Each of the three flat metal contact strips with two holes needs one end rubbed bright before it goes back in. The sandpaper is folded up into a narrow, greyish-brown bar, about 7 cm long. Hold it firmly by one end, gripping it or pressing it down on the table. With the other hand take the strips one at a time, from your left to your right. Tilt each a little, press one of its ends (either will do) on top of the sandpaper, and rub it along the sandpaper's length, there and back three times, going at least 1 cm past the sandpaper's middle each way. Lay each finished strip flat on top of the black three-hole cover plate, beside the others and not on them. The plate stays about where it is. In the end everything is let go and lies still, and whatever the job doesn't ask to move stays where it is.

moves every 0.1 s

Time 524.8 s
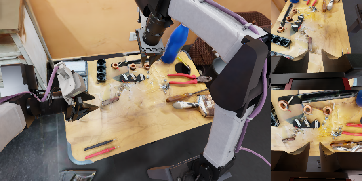C560 R527612343498599514598499519025 L487615302588529539541496409034

done
